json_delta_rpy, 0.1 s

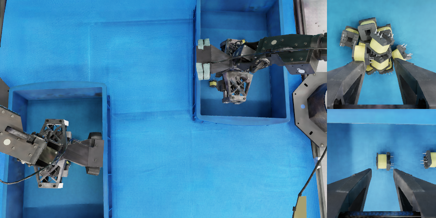R 74 -166 51, 0 26 -96, 100 0 0, 24. L -121 228 39, 1 1 -100, -100 3 -1, 30. Camera -163 9 802, 21 -4 -98, 0 -100 4

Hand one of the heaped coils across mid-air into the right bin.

{"right": {"grip": 0.40}, "left": {"position": {"x": 0.5, "y": 0.1, "z": 0.1}, "grip": 0.50}}
